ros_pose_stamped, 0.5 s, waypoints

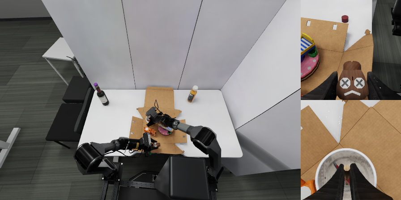R 352 70 100, 43 44 -79, 72 -69 0, 6. L 146 32 135, 11 -84 -53, -99 -15 2, 35. Camera -83 47 1022, 55 3 -84, 3 -100 -1
right_pose: {position: {x: 0.3517, y: 0.0701, z: 0.0998}, orientation: {x: -0.870, y: -0.370, z: -0.300, w: 0.126}}
right_gripper: {position: 0.0062}
left_pose: {position: {x: 0.1459, y: 0.0320, z: 0.1353}, orientation: {x: 0.667, y: -0.567, z: 0.359, w: 0.324}}
left_gripper: {position: 0.0347}

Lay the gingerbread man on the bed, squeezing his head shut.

right_pose: {position: {x: 0.3516, y: 0.0701, z: 0.0996}, orientation: {x: -0.870, y: -0.370, z: -0.300, w: 0.126}}
right_gripper: {position: 0.0000}
left_pose: {position: {x: 0.1460, y: 0.0320, z: 0.1354}, orientation: {x: 0.667, y: -0.567, z: 0.360, w: 0.323}}
left_gripper: {position: 0.0000}
